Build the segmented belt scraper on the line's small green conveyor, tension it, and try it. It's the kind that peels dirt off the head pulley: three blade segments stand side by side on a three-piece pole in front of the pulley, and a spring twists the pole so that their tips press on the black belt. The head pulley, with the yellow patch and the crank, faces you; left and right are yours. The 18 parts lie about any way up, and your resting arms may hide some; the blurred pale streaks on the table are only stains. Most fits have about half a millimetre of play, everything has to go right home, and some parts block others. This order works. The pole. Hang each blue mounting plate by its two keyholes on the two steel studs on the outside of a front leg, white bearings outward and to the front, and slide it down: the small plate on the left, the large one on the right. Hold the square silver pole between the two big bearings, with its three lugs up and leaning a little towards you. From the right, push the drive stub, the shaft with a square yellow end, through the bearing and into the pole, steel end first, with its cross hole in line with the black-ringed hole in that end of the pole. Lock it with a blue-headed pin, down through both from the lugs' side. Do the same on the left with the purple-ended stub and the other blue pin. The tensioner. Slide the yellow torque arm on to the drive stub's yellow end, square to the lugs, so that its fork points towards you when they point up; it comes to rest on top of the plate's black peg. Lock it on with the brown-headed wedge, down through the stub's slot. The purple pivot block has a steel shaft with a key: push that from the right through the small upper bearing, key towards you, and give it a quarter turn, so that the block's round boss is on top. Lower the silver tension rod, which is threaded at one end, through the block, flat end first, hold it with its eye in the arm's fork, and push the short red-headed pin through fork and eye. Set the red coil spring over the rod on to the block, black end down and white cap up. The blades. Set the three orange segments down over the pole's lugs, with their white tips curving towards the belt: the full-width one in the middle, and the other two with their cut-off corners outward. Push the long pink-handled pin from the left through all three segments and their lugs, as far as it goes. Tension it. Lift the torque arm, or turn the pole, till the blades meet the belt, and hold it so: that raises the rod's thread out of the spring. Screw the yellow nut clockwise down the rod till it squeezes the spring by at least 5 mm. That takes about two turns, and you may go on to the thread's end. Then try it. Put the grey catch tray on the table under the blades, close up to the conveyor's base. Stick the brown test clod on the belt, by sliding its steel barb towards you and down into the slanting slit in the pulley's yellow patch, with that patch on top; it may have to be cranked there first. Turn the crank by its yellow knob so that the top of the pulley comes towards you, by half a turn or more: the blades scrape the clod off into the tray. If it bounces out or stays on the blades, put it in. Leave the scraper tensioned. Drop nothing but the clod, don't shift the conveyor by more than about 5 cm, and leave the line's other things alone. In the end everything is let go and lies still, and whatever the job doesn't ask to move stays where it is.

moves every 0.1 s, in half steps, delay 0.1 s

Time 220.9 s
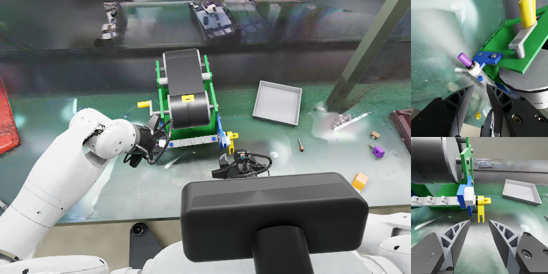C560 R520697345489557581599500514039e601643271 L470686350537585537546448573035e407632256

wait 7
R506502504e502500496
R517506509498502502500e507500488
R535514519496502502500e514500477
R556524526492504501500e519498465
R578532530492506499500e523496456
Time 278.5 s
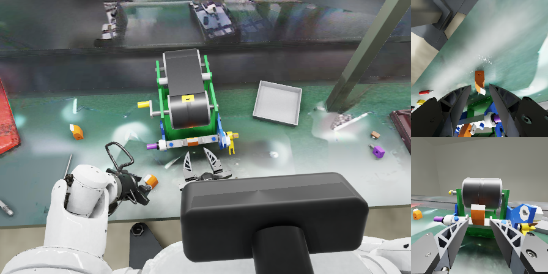C560 R494691345468505595595497532046e583653264 L454706327531586540421500561046e440650222

R536488473485460489500e609440516
R524488476490474493500e570456507
R511494487496490498500e530480502
R502498494
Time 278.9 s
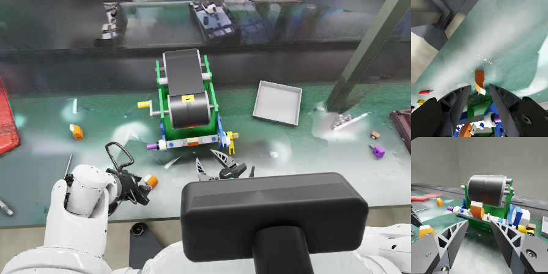C560 R500689341448516584584495553046e601644267 L454706327531586540421500561046e440650222

hold
hold
hold
R519496491500496496500e522486496
R556480470505484488500e565452483
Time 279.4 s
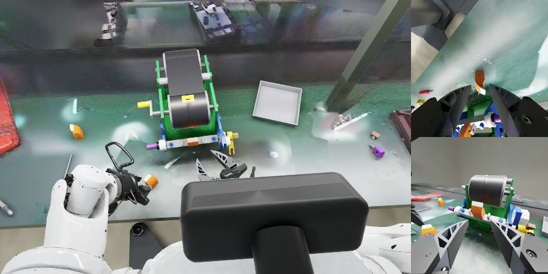C560 R500689340447516583584495554046e604642266 L454706327531586540421500561046e440650222

R580466448507476483500e596422471
R572470455505482484500e580426474
R534484479501492492500e537462489
R508494495
